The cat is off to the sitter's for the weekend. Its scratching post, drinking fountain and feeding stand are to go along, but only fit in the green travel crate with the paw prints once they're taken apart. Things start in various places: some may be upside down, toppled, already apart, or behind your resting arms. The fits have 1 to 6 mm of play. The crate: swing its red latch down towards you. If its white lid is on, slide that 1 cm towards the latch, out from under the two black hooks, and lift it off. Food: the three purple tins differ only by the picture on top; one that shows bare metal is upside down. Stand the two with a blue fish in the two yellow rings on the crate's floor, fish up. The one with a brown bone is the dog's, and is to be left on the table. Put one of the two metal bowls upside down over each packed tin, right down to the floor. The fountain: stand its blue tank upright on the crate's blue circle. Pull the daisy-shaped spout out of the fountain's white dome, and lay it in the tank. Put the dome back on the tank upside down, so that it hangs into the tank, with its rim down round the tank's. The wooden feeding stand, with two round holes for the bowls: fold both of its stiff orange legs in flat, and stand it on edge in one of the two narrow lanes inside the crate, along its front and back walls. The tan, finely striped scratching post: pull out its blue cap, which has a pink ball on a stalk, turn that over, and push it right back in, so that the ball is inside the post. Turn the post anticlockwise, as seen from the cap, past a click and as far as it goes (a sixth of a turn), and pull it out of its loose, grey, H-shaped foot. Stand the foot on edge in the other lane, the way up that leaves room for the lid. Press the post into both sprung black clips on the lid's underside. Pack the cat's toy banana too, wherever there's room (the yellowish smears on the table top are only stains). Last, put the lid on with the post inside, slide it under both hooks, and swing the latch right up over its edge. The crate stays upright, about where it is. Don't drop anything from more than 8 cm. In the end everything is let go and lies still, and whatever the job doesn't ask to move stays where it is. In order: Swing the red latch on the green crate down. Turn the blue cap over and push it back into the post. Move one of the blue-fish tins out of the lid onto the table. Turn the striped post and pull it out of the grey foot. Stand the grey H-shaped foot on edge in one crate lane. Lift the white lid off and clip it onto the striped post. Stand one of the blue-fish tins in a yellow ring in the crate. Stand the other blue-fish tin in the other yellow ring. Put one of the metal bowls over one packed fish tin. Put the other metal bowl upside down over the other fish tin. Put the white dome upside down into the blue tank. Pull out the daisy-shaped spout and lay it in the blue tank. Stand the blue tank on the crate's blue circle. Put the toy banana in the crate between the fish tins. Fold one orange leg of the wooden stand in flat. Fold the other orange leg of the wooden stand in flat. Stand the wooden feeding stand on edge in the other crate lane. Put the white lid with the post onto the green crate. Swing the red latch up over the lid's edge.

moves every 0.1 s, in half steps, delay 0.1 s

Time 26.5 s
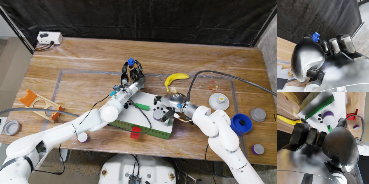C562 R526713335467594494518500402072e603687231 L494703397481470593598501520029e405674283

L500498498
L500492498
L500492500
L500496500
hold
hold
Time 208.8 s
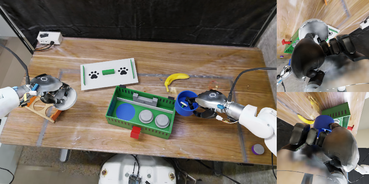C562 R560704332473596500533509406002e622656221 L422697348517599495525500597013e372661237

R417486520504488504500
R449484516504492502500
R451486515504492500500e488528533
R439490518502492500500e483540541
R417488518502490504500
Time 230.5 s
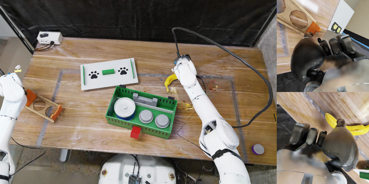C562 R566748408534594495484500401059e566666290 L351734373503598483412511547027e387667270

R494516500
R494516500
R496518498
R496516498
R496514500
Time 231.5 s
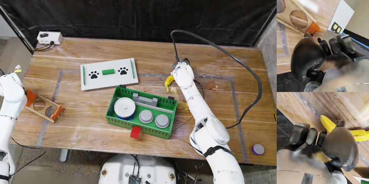C562 R566754408534594494484500401059e559664293 L351734373503598483412511547027e387667270

R496500500500500502460
R496500500500500500465
R500502498500500500478
R498500500500500500478
R500500500500500500478
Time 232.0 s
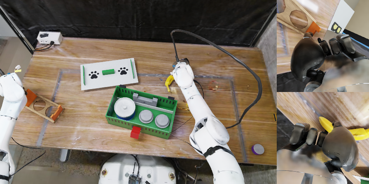C562 R565754408534594495485500401027e559664293 L351734373503598483412511547027e387667270

hold
hold
hold
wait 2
R500462500500498500490
R500424500500496500490
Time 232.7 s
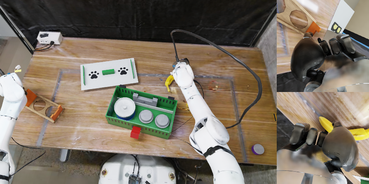C562 R564752408534594493485498401027e563664292 L351734373503598483412511547027e387667270

R504406506504480500490
R510408503504468500490
R514410499502464500490
R516408501502464500490
R508412499504464500490
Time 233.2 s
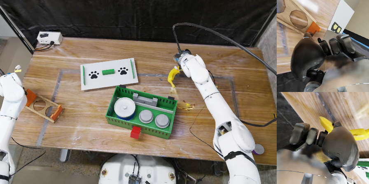C562 R563731407534594503512499401027e581663287 L351734373503598483412511547027e387667270

R504416496504464500490
R491434483504462500490
R484444475504464500490
R471462460502464500490
R465474452502462500490
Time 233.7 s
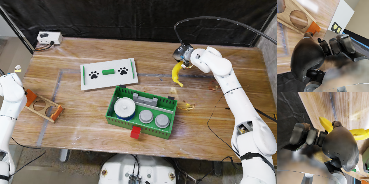C562 R558716401530594516545501411027e591657284 L351734373503598483412511547027e387667270

R478486471502478500490
R480496469502480500490
R465500454502472500490
R467500458500476500490
R467500458500476500490
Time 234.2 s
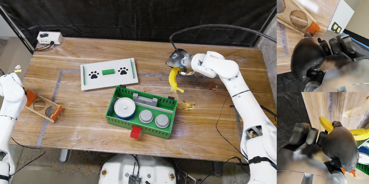C562 R550715391526594524564502424026e597656281 L351734373503598483412511547027e387667270

R461500453500472500490
R467500458500476500490
R467502458500476500490
R461502451502470500490
R465502458502476500490
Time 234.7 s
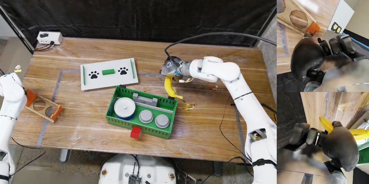C562 R540714380519594530581503441026e599656279 L351734373503598483412511547027e387667270

R467502458500476500490
R461502451500470500490
R465502458500476500490
R465498460502476500490
R461498453502470498490
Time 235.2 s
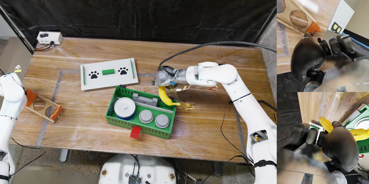C562 R531714369511593534592503460026e600656278 L351734373503598483412511547027e387667270

R465500460500476500490e504484504
R463498462502476500490e502482506
R461498453502470498490
R465498458500474500490
R461498461502474500490
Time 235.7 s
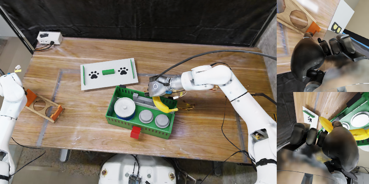C562 R522715357503593535599503483026e600653279 L351734373503598483412511547027e387667270

R455500453502470500490
R459500459500474500490e499476512
R472524476500472500490e491476519
R489546487504466498490
R495566492502476498490
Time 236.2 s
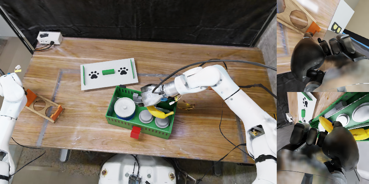C562 R514718350495593537600503506026e598651282 L351734373503598483412511547027e387667270

R491566493498486500490
R496562496498492500490e489500509
R498536496e495490508
R504528498
R502524504
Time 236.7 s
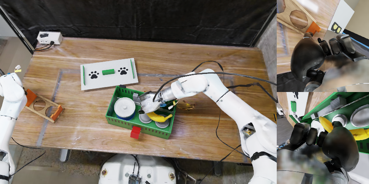C562 R513731349491593536599503517026e595652284 L351734373503598483412511547027e387667270

R502532500
R498530496
R498522496
R498518498
R498518498
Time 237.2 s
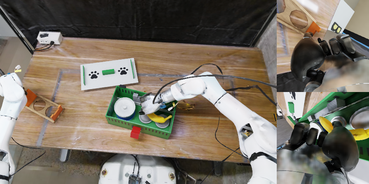C562 R514737349491593536599503516026e594654284 L351734373503598483412511547027e387667270

R498518498
R498518498
R500512498
R500508498
hold
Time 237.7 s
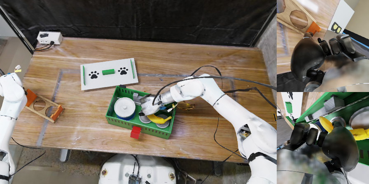C562 R514740349491593536599503517026e593655284 L351734373503598483412511547027e387667270

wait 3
R500506496496492500490
R500510494494486500490
R500508498496490500490
R500506500498494500490
R500510502
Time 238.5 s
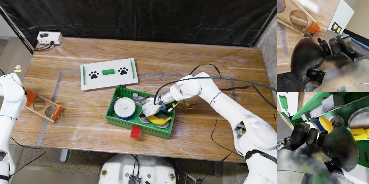C562 R514742348488594532597504524026e591655286 L351734373503598483412511547027e387667270

R500508502
R500508500
R500512500
R500512498
R500514498
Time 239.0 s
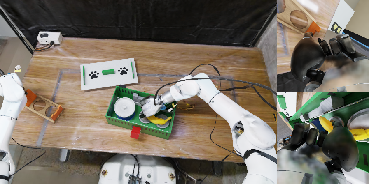C562 R514744348488594532597504524026e589655287 L351734373503598483412511547027e387667270

R500516498
R500516498
R500500500
R500500500500500500490
hold
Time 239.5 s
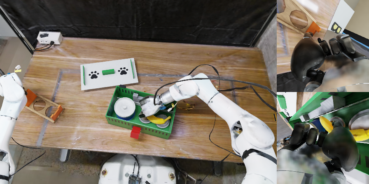C562 R513745349487594533597505524026e589656287 L351734373503598483412511547027e387667270

hold
hold
hold
R502502498500500500526
R502502498500500500526
R502502498500500500520
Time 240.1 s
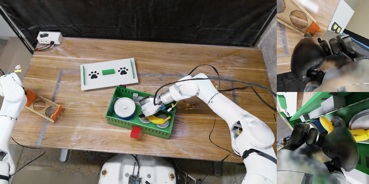C562 R513745349487594533597505524043e589656287 L351734373503598483412511547027e387667270

hold
hold
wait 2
R500474502 L500518504
R500456502 L503534510
R497446508 L505540508
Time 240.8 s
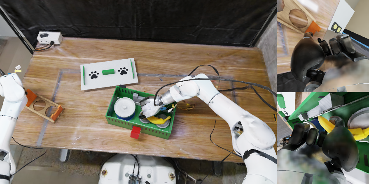C562 R513742348488594532597505524045e590655287 L350736374503599483412511547027e388667271

R499464508 L504524504
R498472504 L502516500
R500474502 L500514500
R498472504 L502518498
R498474506 L502516496
